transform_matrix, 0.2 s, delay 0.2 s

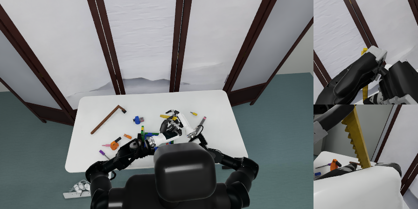R 447 -27 261, 19 98 0, 93 -18 33, 36, tips -18 137 187, -13 184 188, -25 143 149, -46 148 144, -68 151 138. L 398 -64 339, 94 -22 25, -8 -89 -45, 10, tips 45 123 188, 46 176 194, 49 130 148, 69 134 140, 89 138 129. Camera -104 41 1182, 57 -2 -82, -4 -100 -1
right matrix: -0.321 0.927 0.194 0.447 0.063 -0.183 0.981 -0.027 0.945 0.327 0.000 0.261; gripper: 0.036; thumb: -0.018 0.137 0.187; index: -0.013 0.184 0.188; middle: -0.025 0.143 0.149; ring: -0.046 0.148 0.144; little: -0.068 0.151 0.138
left matrix: -0.318 -0.084 0.944 0.398 -0.405 -0.889 -0.215 -0.064 0.857 -0.451 0.249 0.339; gripper: 0.010; thumb: 0.045 0.123 0.188; index: 0.046 0.176 0.194; middle: 0.049 0.130 0.148; ring: 0.069 0.134 0.140; little: 0.089 0.138 0.129

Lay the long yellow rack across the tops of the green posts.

right matrix: -0.318 0.928 0.196 0.443 0.066 -0.185 0.981 -0.045 0.946 0.325 -0.003 0.261; gripper: 0.043
left matrix: -0.318 -0.083 0.945 0.398 -0.405 -0.889 -0.214 -0.064 0.857 -0.451 0.249 0.339; gripper: 0.000; thumb: 0.045 0.123 0.189
